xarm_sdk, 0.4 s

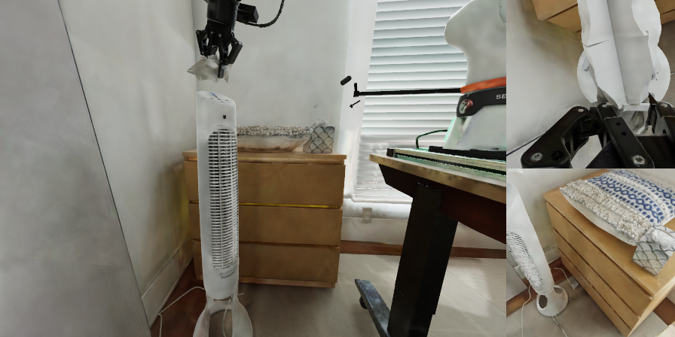R 710 27 273, 30 -32 -90, -93 12 -36, 34. Camera 492 550 93, 19 -96 -20, -98 -20 0
arm.set_servo_cartesian([710.4, 26.6, 272.5, -158.4, -14.9, -103.1])
arm.set_gripper_position(323)

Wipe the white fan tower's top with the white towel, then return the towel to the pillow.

arm.set_servo_cartesian([715.5, 22.5, 259.4, -158.4, -14.9, -103.0])
arm.set_gripper_position(1)
